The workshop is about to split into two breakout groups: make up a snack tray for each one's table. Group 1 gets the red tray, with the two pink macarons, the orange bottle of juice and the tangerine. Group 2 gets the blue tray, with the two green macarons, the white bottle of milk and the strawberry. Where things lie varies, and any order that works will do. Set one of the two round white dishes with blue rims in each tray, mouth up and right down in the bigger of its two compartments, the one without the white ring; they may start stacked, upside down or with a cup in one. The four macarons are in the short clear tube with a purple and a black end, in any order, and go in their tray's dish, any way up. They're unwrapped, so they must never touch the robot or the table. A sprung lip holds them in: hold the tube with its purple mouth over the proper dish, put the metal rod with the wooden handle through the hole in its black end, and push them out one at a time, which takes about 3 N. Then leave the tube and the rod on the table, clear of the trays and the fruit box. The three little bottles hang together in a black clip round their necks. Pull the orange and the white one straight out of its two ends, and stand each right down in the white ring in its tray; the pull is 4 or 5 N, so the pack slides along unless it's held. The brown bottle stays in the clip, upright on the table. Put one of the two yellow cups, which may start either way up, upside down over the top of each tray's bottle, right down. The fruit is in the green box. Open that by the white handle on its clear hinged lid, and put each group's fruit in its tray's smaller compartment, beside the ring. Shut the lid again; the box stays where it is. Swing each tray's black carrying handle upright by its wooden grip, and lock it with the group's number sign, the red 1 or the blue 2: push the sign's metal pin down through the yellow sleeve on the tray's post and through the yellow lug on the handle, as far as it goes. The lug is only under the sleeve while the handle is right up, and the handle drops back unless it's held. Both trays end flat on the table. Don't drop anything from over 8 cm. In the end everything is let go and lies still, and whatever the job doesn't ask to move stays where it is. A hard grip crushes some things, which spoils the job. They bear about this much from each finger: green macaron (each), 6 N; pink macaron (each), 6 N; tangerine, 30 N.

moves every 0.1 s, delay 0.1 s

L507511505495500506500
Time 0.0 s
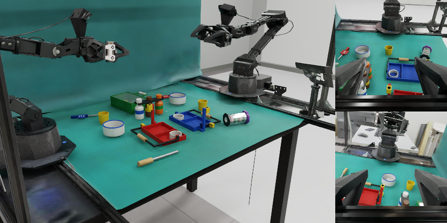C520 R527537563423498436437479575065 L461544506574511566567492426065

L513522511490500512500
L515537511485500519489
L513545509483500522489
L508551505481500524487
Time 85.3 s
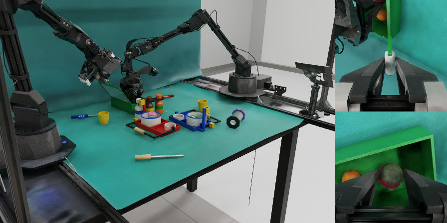C520 R463611568505600492553491416029 L435578556520577561443560443011

R499497500500500501487
R499497500500500500487
R499497500500500500487
R499497500499500500494
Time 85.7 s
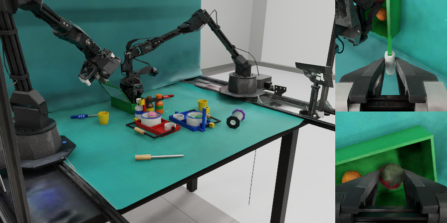C520 R463611568505600493553491415027 L435578556520577561443560443011

R498497500499500501494
R491473500499500504494
R484449499498500508504
R493438501499500505500
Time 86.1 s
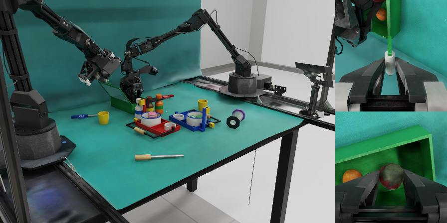C520 R462608568504600492553491416027 L435578556520577561443560443011

R505441505500500501500
R524451494501495498500
R536458481502491498500
R547467469503485499500
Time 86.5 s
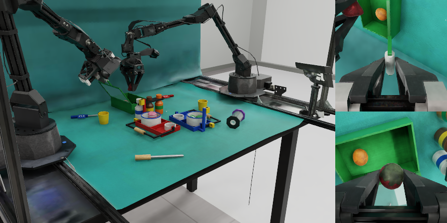C520 R465590567503600492555492417027 L435578556520577561443560443011

R554474461503482499500
R559486464503480499500
R561495469503480499500
R562509474503480499500
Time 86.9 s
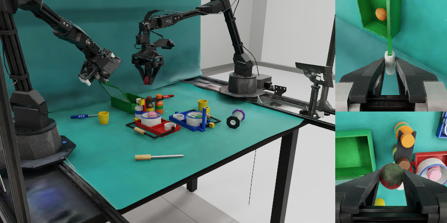C520 R485581554505600497571494430027 L435578556520577561443560443011

R562518478503479500500
R560527483503479501500
R559533488503480501500
R552535490502481502500
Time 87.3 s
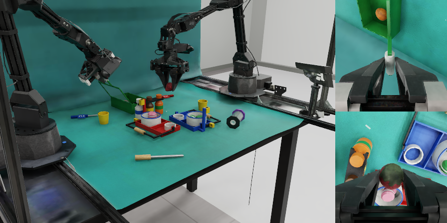C520 R509588546504600501588497452027 L435578556520577561443560443011

R546535490501481502500
R529530492499487503500
R514525493498492503500
R505516498499496502500
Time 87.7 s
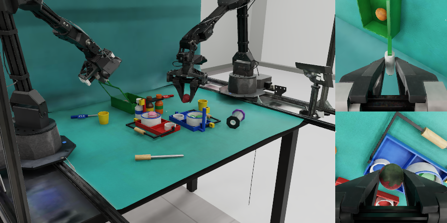C520 R521597542499600499595501468027 L435578556520577561443560443011

R503510501
R502507502
R502506503
R503506503
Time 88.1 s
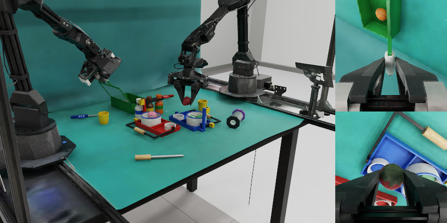C520 R521598542498600498595502468027 L435578556520577561443560443011

R503506503
R502506502
R501505501
R501504501
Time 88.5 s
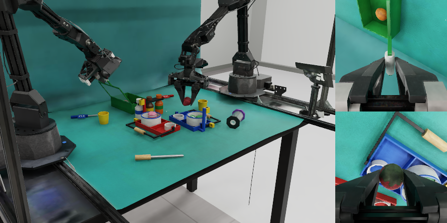C520 R521599543498600499595502469027 L435578556520577561443560443011

R502504501
R501502500
hold
hold
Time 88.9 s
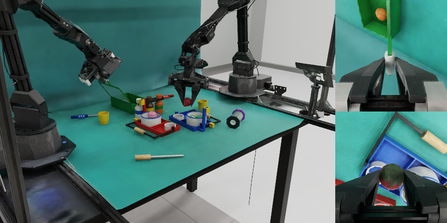C520 R521600543498600500595501470027 L435578556520577561443560443011

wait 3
R501510501501500499500
R502520502502500498500
R502523501
R501522501
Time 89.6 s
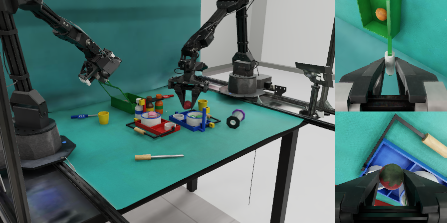C520 R522605543500600501595500470027 L435578556520577561443560443011

R499517499499500501500
R498514498
R498508498
R500503499
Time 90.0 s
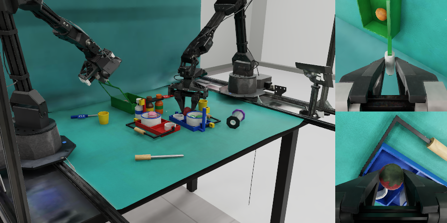C520 R521610542499600501595501470027 L435578556520577561443560443011

hold
hold
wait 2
R497495498498500502514
R494489495496500503511
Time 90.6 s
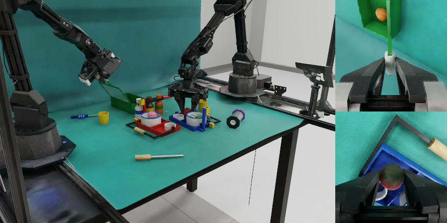C520 R521610542499600500595501470031 L435578556520577561443560443011

R490468491495500505506
R486447487494501506500
R482438488496501505500
R481440492499502502500
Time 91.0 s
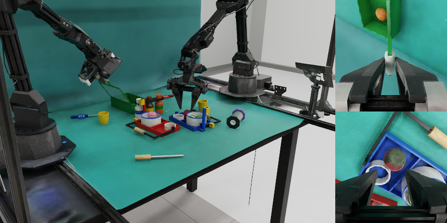C520 R518599540496600497595503470038 L435578556520577561443560443011

R465451501501506502500
R449458508502509503500
R437467518502512504500
R434473523502513504500
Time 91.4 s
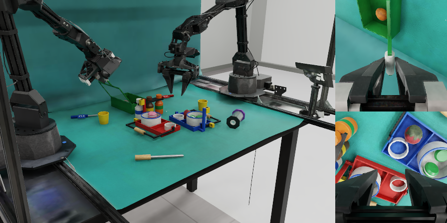C520 R505585541494600501593506464038 L435578556520577561443560443011

R434483529503514504500
R435490534503514504500
R438502539503514504500
R439509541503514504500
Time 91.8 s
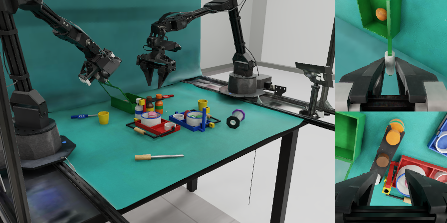C520 R486583550492600506587510452038 L435578556520577561443560443011

R442516543503513505500
R444520544503513506500
R451521545503512506500
R457522547503511505500
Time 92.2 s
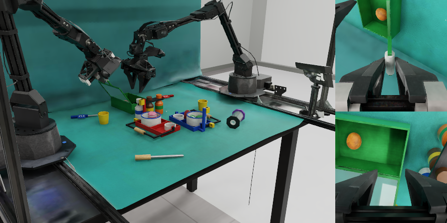C520 R466594566490599513578515439038 L435578556520577561443560443011

R467515537501508506500
R474508525500506507500
R483499511499503506500
R490495503499501504500
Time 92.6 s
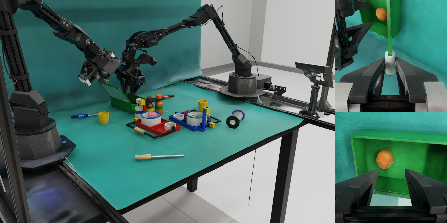C520 R458601576488598515573519434038 L435578556520577561443560443011

R493491502499501503500
R493491502
R493491502
R493490502499501503500
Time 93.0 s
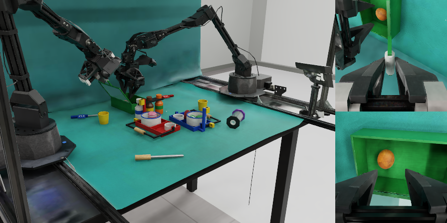C520 R458601575487598515573519434038 L435578556520577561443560443011

R495492502
R497493502
R497494502
R499495500
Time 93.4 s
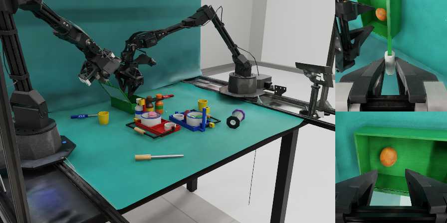C520 R457600576486598515572520434038 L435578556520577561443560443011

R499495500
R499495499
R500496500
R500497499
R500497499
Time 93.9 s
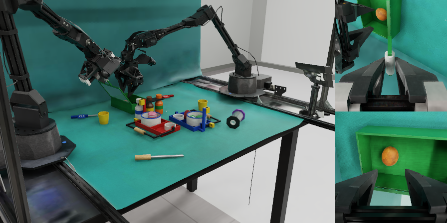C520 R456600576486598515572520433038 L435578556520577561443560443011

hold
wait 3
R500511503
R499522506501500499500
R499527506
